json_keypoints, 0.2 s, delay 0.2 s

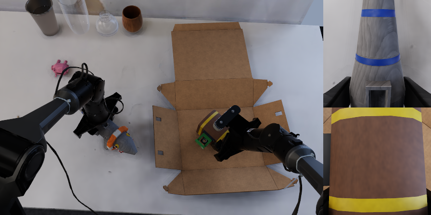R 301 -178 54, 33 33 -89, 71 -71 0, 71. L 326 185 46, -3 0 -100, 79 -61 -2, 54. Camera -3 3 857, 44 1 -90, 5 -100 2
{"right": {"points": [262.1, -217.4, 159.9, 269.3, -145.8, 53.7, 333.2, -210.1, 53.3]}, "left": {"points": [328.7, 185.1, 165.9, 355.0, 163.0, 45.1, 296.4, 207.9, 46.7]}}

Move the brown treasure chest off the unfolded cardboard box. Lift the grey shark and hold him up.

{"right": {"points": [270.5, -194.9, 178.4, 281.2, -127.2, 72.4, 336.8, -182.5, 71.7]}, "left": {"points": [311.3, 198.5, 186.6, 337.1, 174.2, 68.4, 290.0, 207.2, 65.3]}}
